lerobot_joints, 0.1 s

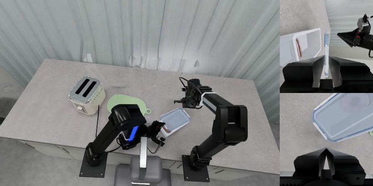R joints 4 89 54 -38 2 4, 318 -241 156, 26 -1 -97, 2 100 0, 0. L joints -63 125 22 92 -6 93, 203 -101 137, 54 -82 -22, 10 -20 98, 9. Camera -169 36 984, 57 0 -82, 4 -100 2
{"right_j1.pos": 3.9, "right_j2.pos": 89.2, "right_j3.pos": 54.0, "right_j4.pos": -37.8, "right_j5.pos": 2.0, "right_j6.pos": 4.0, "right_grip.pos": 0, "left_j1.pos": -62.8, "left_j2.pos": 125.3, "left_j3.pos": 22.1, "left_j4.pos": 91.9, "left_j5.pos": -6.5, "left_j6.pos": 92.7, "left_grip.pos": 10}

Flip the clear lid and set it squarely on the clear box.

{"right_j1.pos": 3.9, "right_j2.pos": 89.2, "right_j3.pos": 54.0, "right_j4.pos": -37.8, "right_j5.pos": 2.0, "right_j6.pos": 4.0, "right_grip.pos": 0, "left_j1.pos": -64.1, "left_j2.pos": 125.5, "left_j3.pos": 22.3, "left_j4.pos": 91.8, "left_j5.pos": -9.1, "left_j6.pos": 91.0, "left_grip.pos": 0}
